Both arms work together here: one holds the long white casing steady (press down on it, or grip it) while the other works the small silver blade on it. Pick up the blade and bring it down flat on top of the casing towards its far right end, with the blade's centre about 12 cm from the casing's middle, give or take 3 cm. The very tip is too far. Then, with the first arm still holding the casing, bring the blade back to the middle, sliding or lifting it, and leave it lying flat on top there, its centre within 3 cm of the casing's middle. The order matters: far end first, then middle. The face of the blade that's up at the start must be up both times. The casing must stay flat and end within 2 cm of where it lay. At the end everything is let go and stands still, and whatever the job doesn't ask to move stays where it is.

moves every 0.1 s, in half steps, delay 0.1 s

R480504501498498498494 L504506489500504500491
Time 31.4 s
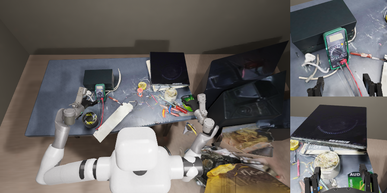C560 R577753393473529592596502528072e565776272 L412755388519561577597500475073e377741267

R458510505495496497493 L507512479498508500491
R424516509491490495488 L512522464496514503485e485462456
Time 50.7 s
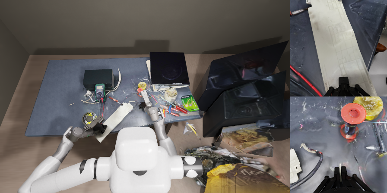C560 R497797401468568566590500543004e548775289 L435797353555570546564501423000e373724251

L498504498
L500504498
R493484497500492500500 L500504498
R489470496500484500500 L498504498
R483450497502474498500 L498504498
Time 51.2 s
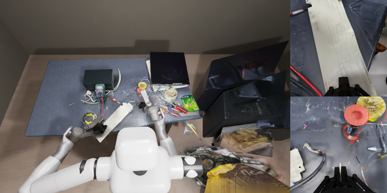C560 R496795401465568564588501547004e550775290 L435797353555570546564501423000e373724251

R475444494504466499500 L500504498
R487462496499480494500e631446596 L500504498
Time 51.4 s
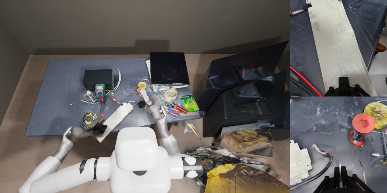C560 R494790400458567561583501556004e555774294 L435797353555570546564501423000e373724251

R479464495497480492500e634424611 L498504498
R467462487496470488500e619410620 L498504498
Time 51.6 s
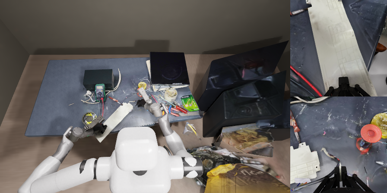C560 R490786399452566558578502562004e563771301 L435797353555570546564501423000e373724251

R454460481496458487500e593402618 L500504498
R449460486500456488500e556404602 L500504498
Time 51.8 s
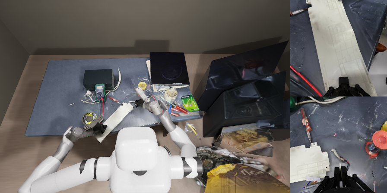C560 R485783397447568550571503571004e572764310 L435797353555570546564501423000e373724251

R441472489503460493500 L498504498
R435490485501462496500 L498504498
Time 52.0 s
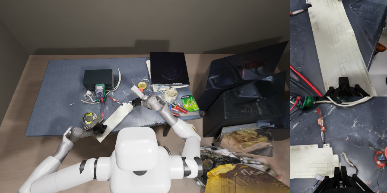C560 R479779395441570542558501581004e577755320 L435797353555570546564501423000e373724251

R437510484501462494500 L500504498
R437520484501462494500 L500504498
